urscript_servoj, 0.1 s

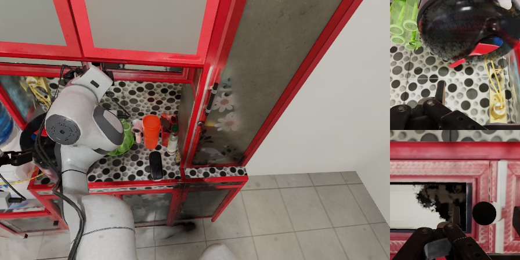R joints -66 -46 82 -105 8 165 38, 635 154 585, 96 -1 -29, 1 100 -1, 57. L joints -15 -62 36 -157 26 144 5, 417 379 436, 70 -6 -71, 8 100 0, 88. Camera -2 -12 1095, 59 -21 -78, -13 -98 17
servoj([-1.1432, -0.8114, 1.4324, -1.8318, 0.1444, 2.8783, 0.6599]) # right
rq_move(90) # right
servoj([-0.2679, -1.0776, 0.6257, -2.7440, 0.4581, 2.5191, 0.0859]) # left
rq_move(0) # left

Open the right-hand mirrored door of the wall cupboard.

servoj([-1.2543, -0.7990, 1.5088, -1.7668, 0.1474, 2.9078, 0.6540]) # right
rq_move(87) # right
